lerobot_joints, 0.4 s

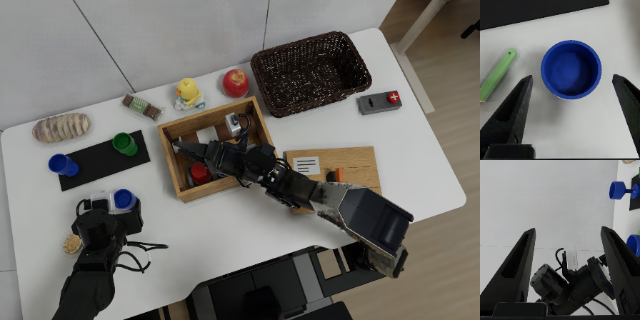R joints 43 118 -61 -56 14 91, 370 62 213, 57 82 2, 4 -1 -100, 54. L joints -16 90 -39 -3 5 -5, 325 250 74, 70 -12 -71, -17 -99 0, 67. Camera 132 9 855, 26 -9 -96, -31 -95 0
{"right_j1.pos": 42.5, "right_j2.pos": 118.0, "right_j3.pos": -61.4, "right_j4.pos": -56.3, "right_j5.pos": 13.9, "right_j6.pos": 91.1, "right_grip.pos": 58, "left_j1.pos": -15.6, "left_j2.pos": 90.4, "left_j3.pos": -39.2, "left_j4.pos": -2.6, "left_j5.pos": 4.5, "left_j6.pos": -5.0, "left_grip.pos": 73}

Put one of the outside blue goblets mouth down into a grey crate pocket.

{"right_j1.pos": 42.5, "right_j2.pos": 118.0, "right_j3.pos": -61.4, "right_j4.pos": -56.3, "right_j5.pos": 13.9, "right_j6.pos": 91.1, "right_grip.pos": 59, "left_j1.pos": -14.9, "left_j2.pos": 93.2, "left_j3.pos": -38.6, "left_j4.pos": -5.9, "left_j5.pos": 4.0, "left_j6.pos": -4.4, "left_grip.pos": 65}
